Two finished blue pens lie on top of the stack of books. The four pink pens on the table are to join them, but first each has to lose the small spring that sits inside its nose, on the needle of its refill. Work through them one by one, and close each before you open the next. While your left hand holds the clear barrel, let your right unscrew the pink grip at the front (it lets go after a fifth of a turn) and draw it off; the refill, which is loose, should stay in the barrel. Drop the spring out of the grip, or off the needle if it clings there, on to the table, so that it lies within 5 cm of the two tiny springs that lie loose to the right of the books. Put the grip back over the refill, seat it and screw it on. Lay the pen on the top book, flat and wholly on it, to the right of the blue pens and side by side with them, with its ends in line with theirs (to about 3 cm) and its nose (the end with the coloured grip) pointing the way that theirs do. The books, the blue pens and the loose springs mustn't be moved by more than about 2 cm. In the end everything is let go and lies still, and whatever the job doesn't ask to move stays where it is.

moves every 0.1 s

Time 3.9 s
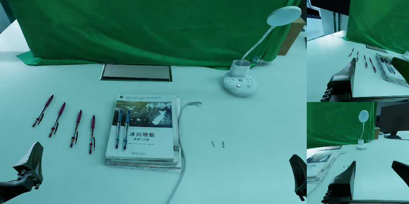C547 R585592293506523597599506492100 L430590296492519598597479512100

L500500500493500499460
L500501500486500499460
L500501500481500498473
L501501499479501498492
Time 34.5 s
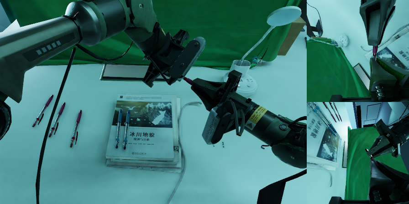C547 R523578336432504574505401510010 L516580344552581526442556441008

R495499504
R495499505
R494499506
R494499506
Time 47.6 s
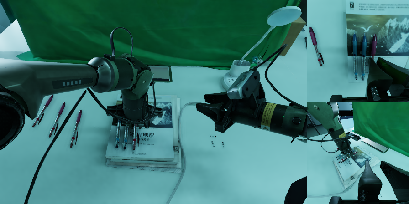C547 R530590332431540560565500576035 L487618333498599515600502500016

L479470502
L466480504
L469489503499499500500
L466494502
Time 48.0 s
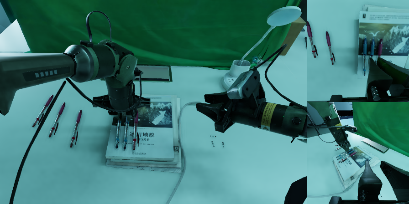C547 R530590332431540560565500576035 L478613335498599515600502501016

L464496501
L460496502
L458499504500500499540
L459501506501500499540
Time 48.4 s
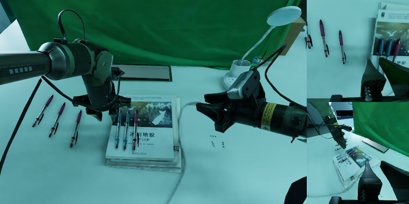C547 R530590332431540560565500576035 L465614335497599512600503502039

L461503506501500499527
L463508506502500499508
L464512506
L468513506
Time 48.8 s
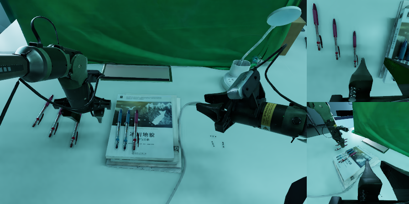C547 R530590332431540560565500576035 L451618336497599512600502504056

L479508505
L483507505
L486509504500500499500
L486510503
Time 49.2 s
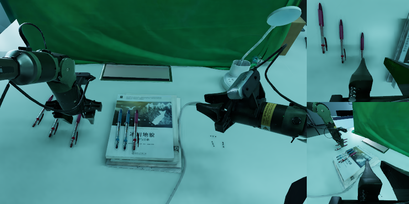C547 R530590332431540560565500576035 L445622338498599513600502503056

L488509502
L490507502
L492505503
L493505502
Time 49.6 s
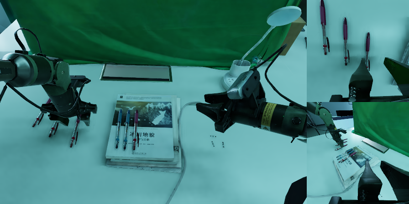C547 R530590332431540560565500576035 L442624338498599512600501504056

L494505502
L494505502
L495504502
L497501502
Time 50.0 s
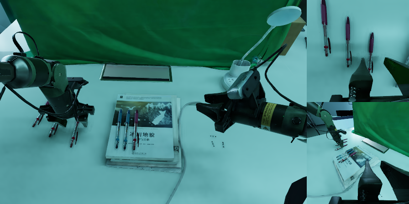C547 R530590332431540560565500576035 L440626338498599512600501504056

L499500501
hold
hold
hold
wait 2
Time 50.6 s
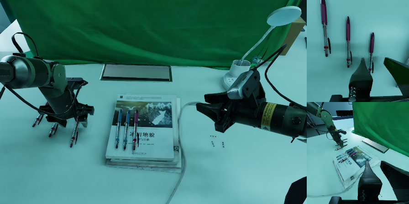C547 R530590332431540560565500576035 L440627338499599512600501503056

hold
hold
hold
L499504501501500500467
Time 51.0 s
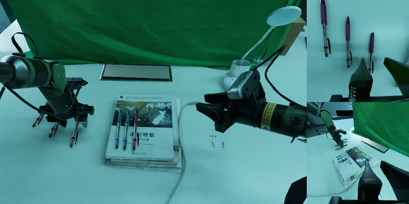C547 R530590332431540560565500576035 L440627338499599513600501503050

L499508502501501500467
L498510502500501500480
L498511500
L499511499
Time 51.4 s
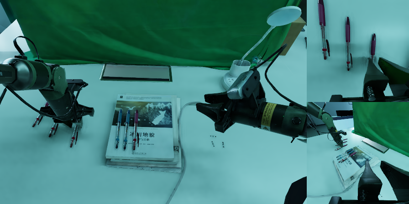C547 R530590332431540560565500576035 L439629339499599513600501502024

L499511500
L499511500500501500500
L499509500
L500506499
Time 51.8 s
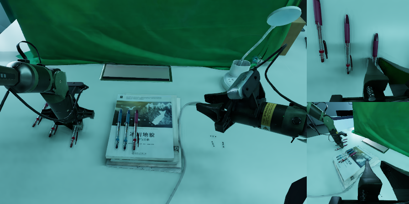C547 R530590332431540560565500576035 L439632339499599514600500502024

L500503499
L500502499
L500502498
L500502498
L500502499
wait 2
L500501499499500500477
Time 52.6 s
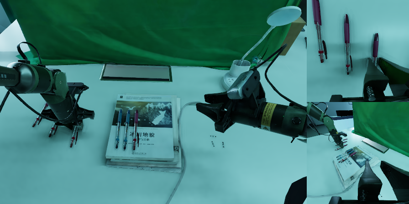C547 R530590332431540560565500576035 L439632339499599514600500501018

L500501499499500500477
L500501499499500500490
L499501499499500500493
L500501499499501500493
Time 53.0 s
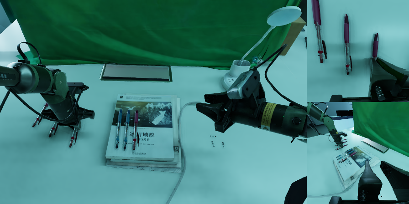C547 R530590332431540560565500576035 L439632339500599514600500501008

L500501499499501500493
L500484497501506502493
L499466496502512503493
L501450494504518503493
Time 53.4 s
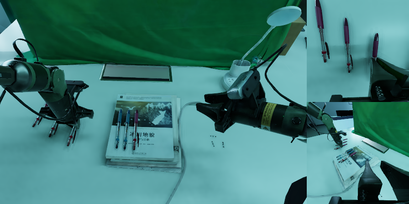C547 R530590332431540560565500576035 L439628339500599515600501494008

L503440494505522504493
L510446497507524503493
L518454499507525502493
L526466501508525500493
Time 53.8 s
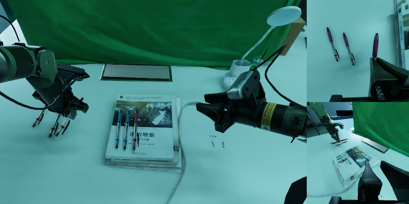C547 R530590332431540560565500576035 L441613337501598520595505469008

L530473502508525498493
L534479503508524498493
L536482504509524497493
L538484506510524497493
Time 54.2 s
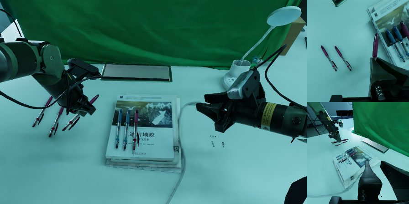C547 R530590332431540560565500576035 L451609337510596525583505445008

L539485507510524496493
L539485506510524496493
L539485505510524496493
L539485506510524496493
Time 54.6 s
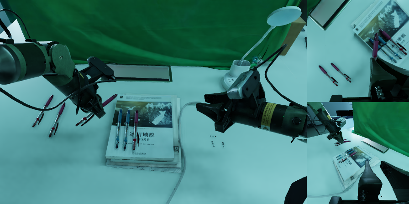C547 R530590332431540560565500576035 L462607338521594528566507425008

L539485507510524496493
L539486507510524496493
L540487507510524496493
L540487507510525496493
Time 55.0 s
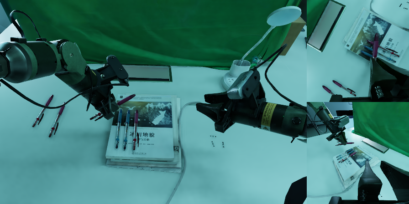C547 R530590332431540560565500576035 L474606339532590528544511411008

L540486506510524496493
L540486506510524496493
L540486505509524496493
L540486505509524496493
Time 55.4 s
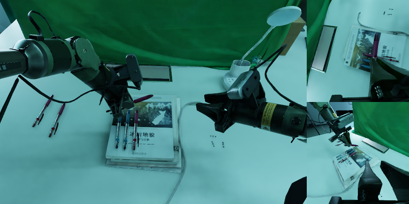C547 R530590332431540560565500576035 L485604341543587526520519404008

L540487503508524496493
L540487500507525496493
L540488499507525496493
L540488498507526496493
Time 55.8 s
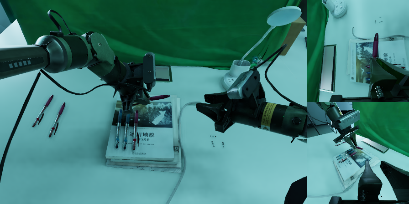C547 R530590332431540560565500576035 L497602343552583520495526404008

L540487498507526496493
L528489497505518497493
L526489496504516497493
L525489496504515497493
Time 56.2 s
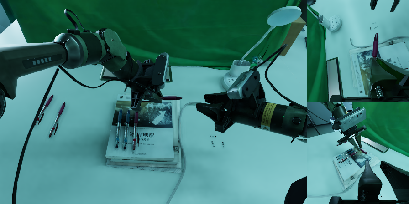C547 R530590332431540560565500576035 L505601344558581514477532408008

L525489497504516497493
L519490496502512498493
L517490495502510498493
L516490495501509498493
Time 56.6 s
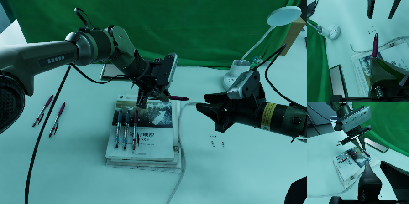C547 R530590332431540560565500576035 L510601345560580509467535413008

L516490495502509498493
L515490495502509498493
L514490495501508498493
L514490495501508498493
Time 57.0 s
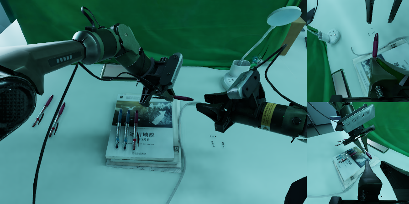C547 R530590332431540560565500576035 L513600345561579506460538416008

L514491495501508498493
L511491494501506498493
L508491494500504498493
L506491494500503498493
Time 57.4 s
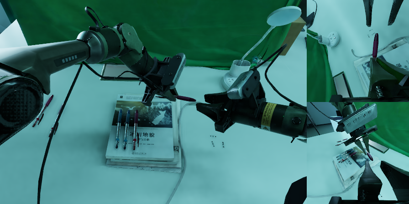C547 R530590332431540560565500576035 L515600345562578505457539418008

L506491494
L505492495
L505492495
L504493496
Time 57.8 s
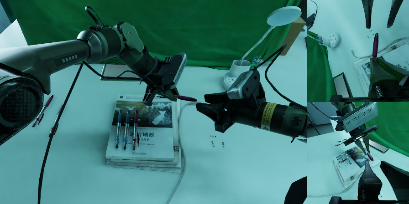C547 R530590332431540560565500576035 L516599344563578503456539419008

L503494497
L502496498
L500497499
L500497500
L500498500
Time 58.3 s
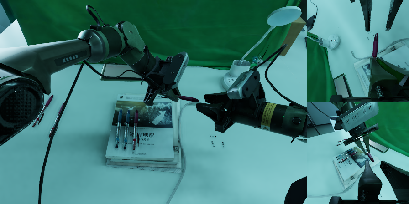C547 R530590332431540560565500576035 L517599343563578503456539419008

hold
hold
hold
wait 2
R494502505500500500488
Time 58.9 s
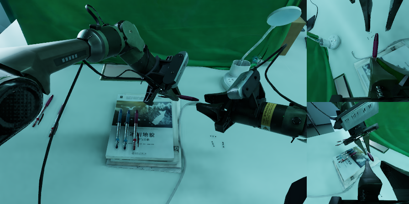C547 R530590332431540560565500576033 L517598343563578503456539419008

R489504509500499500488
R486506512499500500494
R488507511
R491507509
